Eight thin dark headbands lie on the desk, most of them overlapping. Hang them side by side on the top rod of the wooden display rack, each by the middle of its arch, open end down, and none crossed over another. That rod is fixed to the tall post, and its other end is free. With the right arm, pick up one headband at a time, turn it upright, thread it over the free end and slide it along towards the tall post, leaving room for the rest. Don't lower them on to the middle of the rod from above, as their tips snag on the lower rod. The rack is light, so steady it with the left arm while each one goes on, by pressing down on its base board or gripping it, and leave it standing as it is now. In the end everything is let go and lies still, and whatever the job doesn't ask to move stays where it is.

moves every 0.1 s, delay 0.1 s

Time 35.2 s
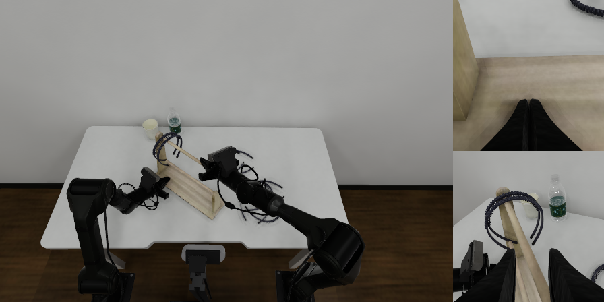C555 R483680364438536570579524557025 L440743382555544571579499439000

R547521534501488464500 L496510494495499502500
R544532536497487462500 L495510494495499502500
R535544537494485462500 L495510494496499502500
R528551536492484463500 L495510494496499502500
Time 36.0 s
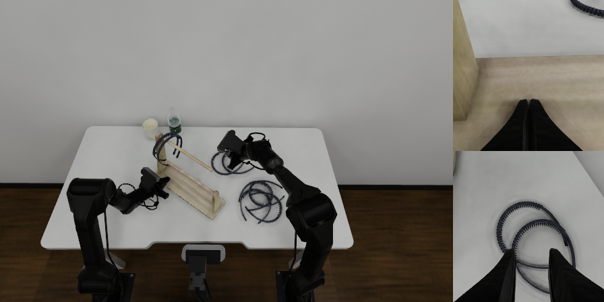C555 R511709387469583546551474582025 L440743382555544571579499439000

R491544517498486481500 L496510494496499502500
R489538513498488485500 L496510494496499502500
R491521508499492491500 L496510494496499502500
R494506505501495496500 L496510494496499502500
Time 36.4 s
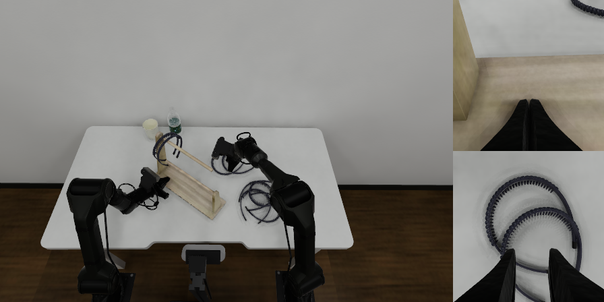C555 R510725392481591537532470590025 L440743382555544571579499439000

R495497503502497499500 L496510494496499501500
R495494503503498500500 L496510494495499501500
R495494503 L496510494496499502500
R495493503 L496511494496499502500
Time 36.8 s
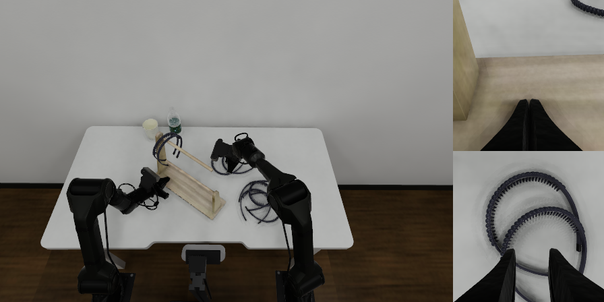C555 R510727392483592536529470591025 L440743382555544571579499439000

R495494503 L496511494496499502500
R497495502 L496511494495499501500
R498497501 L496511494496499501500
R499498501 L496511494496499502500
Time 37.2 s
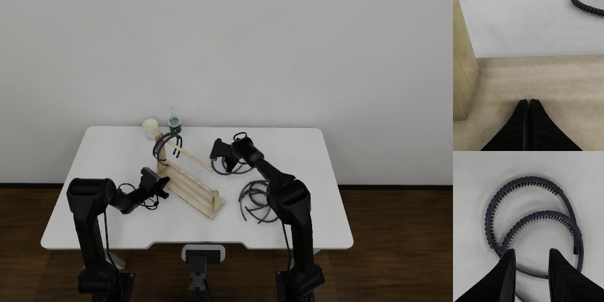C555 R509727393483591537528468591025 L440743382555544571579499439000

L496511494496499502500
L496511494496499501500
L496511494496499502500
R513508495502494495494 L496511494496499502500
R526517489503487490494 L496511494496499501500
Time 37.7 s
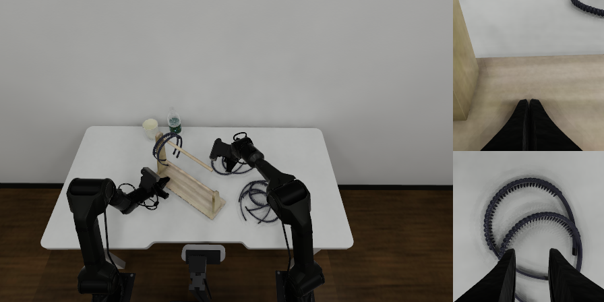C555 R509726393482591538527467591024 L440743382555544571579499439000

R535528486504481485500 L496511494496499501500
R539535487505478482500 L496511494496499502500
R533537493505479483500 L496511494495499501500
R525536497505481485500 L496511494496499501500
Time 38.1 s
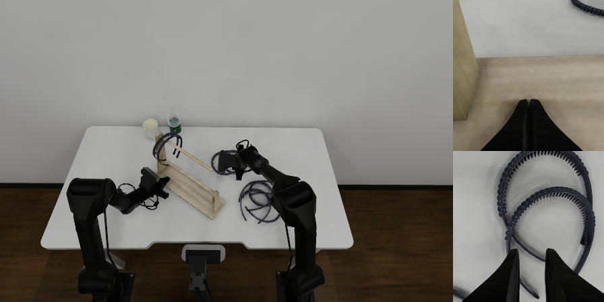C555 R517732389487591539506461592020 L440743382555544571579499439000

R515533501503486489500 L496511494496499502500
R510534502501490492500 L496511494496499502500
R507530501499495495500 L496511494495499501500
R506526500498498497500 L496511494496499501500
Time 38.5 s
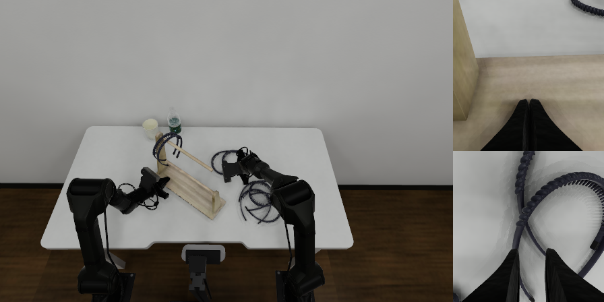C555 R523742391490590543482456588020 L440743382555544571579499439000

R506518498498500498500 L496512494496499502500
R506513497 L496511494496499502500
R507510497 L496511494496499501500
R506510496498502499500 L496511494495499501500
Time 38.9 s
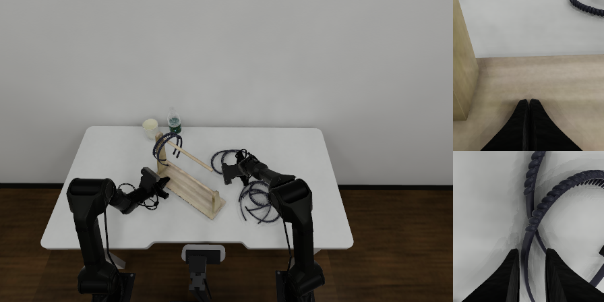C555 R523745391491590544479455587020 L440743382555544571579499439000

R506510496497502499500 L496511494495499501500
R506510496497502499500 L496511494496499502500
R506509496497501499500 L496511494496499502500
R504506497 L496511494496499502500
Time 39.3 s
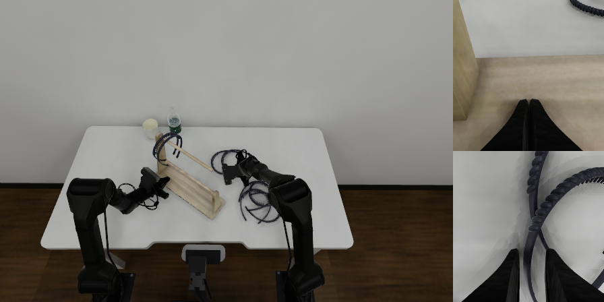C555 R523746391491590543479456587020 L440743382555544571579499439000

R502503498 L496511494495499501500
R501502498 L496511494495499501500
R501502498 L496511494496499501500
R501502499 L496511494496499502500
R501502499 L496511494496499502500
R501501499 L496511494495499501500
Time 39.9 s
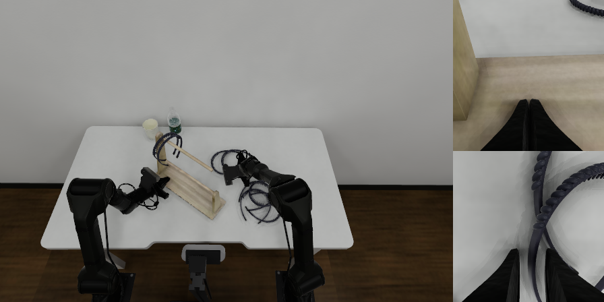C555 R524746391492590542479457588020 L440743382555544571579499439000

R501501499500500500481 L496511494495499501500
R500501500500500500481 L496511494496499502500
R499499502501500500495 L496511494496499502500
R498498502 L496511494496499502500
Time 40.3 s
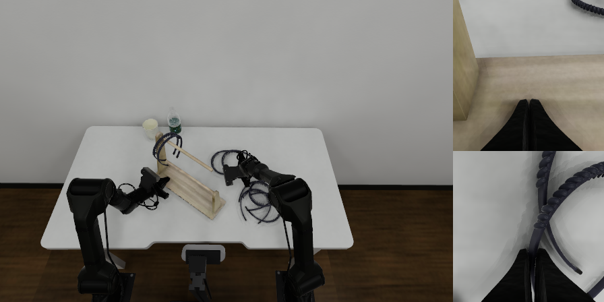C555 R525747390492591541479458588006 L440743382555544571579499439000

R498498502 L496511494496499501500
R498498502 L496511494496499501500
R499490502 L496511494495499501500
R499482501 L496511494495499501500
R498470498501501503496 L496511494496499502500
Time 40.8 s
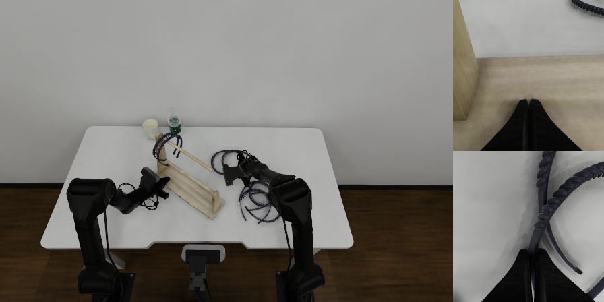C555 R525747390493591541479458589005 L440743382555544571579499439000

R496459496502503506496 L496511494496499502500
R492450487503508515496 L496511494496499502500
R490448477503513521496 L496511494495499501500
R488448466504517528496 L496510494496499501500
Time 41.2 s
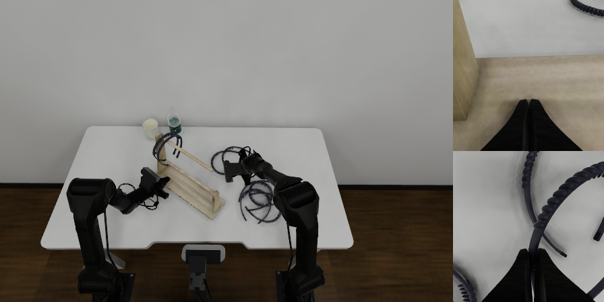C555 R524738388490590541485457589005 L440743382555544571579499439000

R486447463506520532496 L496510494496499501500
R484445460510521535496 L496510494496499502500
R482443458512521536496 L496510494496499502500
R475442453516520538496 L496510494495499501500
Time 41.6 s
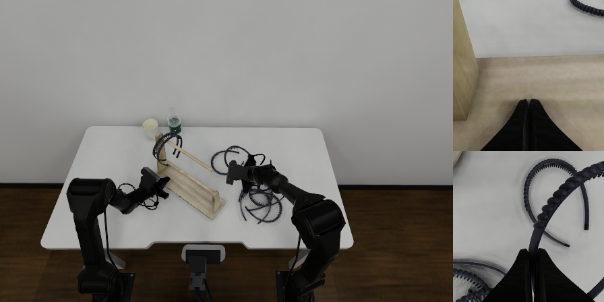C555 R520722372470581550522455587005 L440743382555544571579499439000

R471440449518518538496 L496510494495499501500
R466441449516518539496 L496510494496499502500
R463443452513517539496 L496511494496499502500
R463448458509517535496 L496510494496499502500
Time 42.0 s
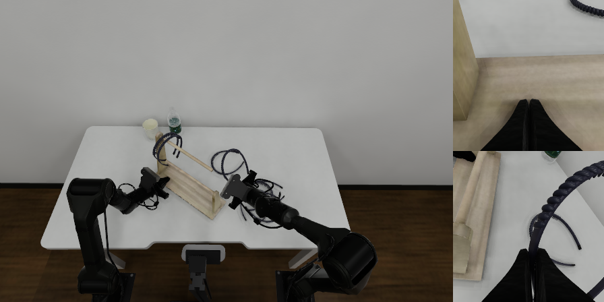C555 R507705354452555568556459572005 L440743382555544571579499439000

R465453464506517532496 L496510494495499501500
R467462472504516526496 L496510494495499501500
R468468479503515521496 L496510494496499502500
R469479493502512515496 L496510494496499502500
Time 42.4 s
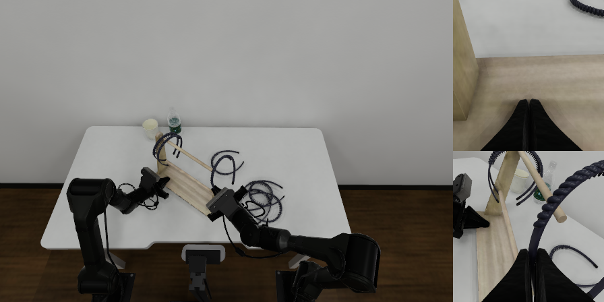C555 R492692342450535579577476559005 L440743382555544571579499439000

R471488502502508510496 L496510494496499502500
R482492504502504506496 L496510494495499501500
R491493503502502504496 L496510494495499501500
R496491501502501503496 L496510494496499502500
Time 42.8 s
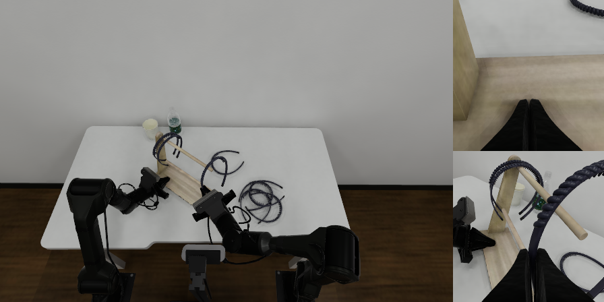C555 R484691342454530584584483552005 L440743382555544571579499439000

R497490501502501502496 L496510494496499502500
R497490500502500502496 L496510494496499502500
R497491500 L496510494495499501500
R499494500 L496510494495499501500
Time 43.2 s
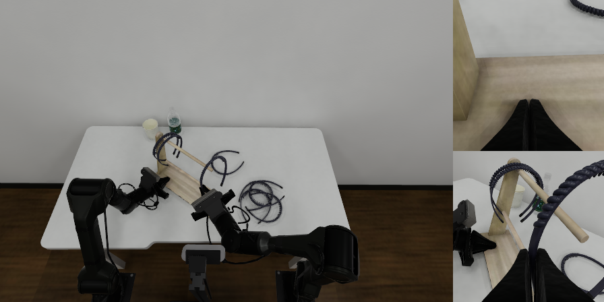C555 R483690342454530584584484552005 L440743382555544571579499439000

R499495500 L496510494496499502500
R499496500 L496510494496499502500
R500497500 L496510494496499502500
L496510494495499501500
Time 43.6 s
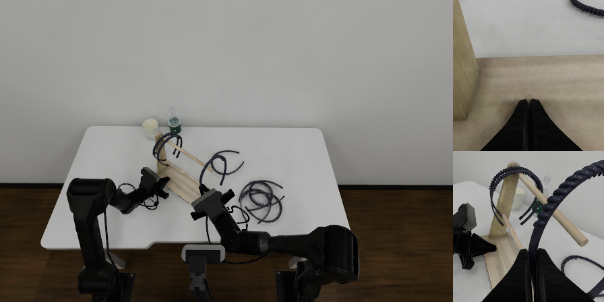C555 R483689342454528584584485551005 L440743382555544571579499439000

L496510494495499501500
L496510494496499502500
R495504504 L496510494496499502500
R490509508501500500496 L496510494496499502500
R485515511 L496510494495499501500
R482520514502500500496 L496510494495499501500
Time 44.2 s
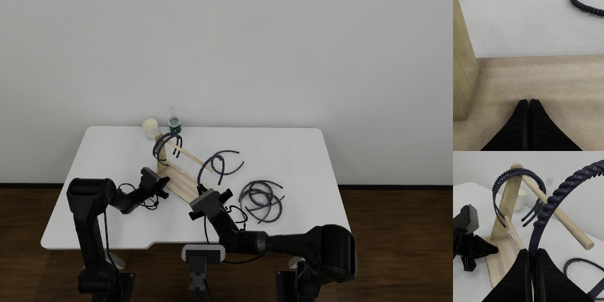C555 R481690343453528584584484552005 L440743382555544571579499439000

R482521516 L496510494496499502500
R481520517 L496510494496499502500
R481518517502501501496 L496510494496499502500
R480517518 L496510494495499501500
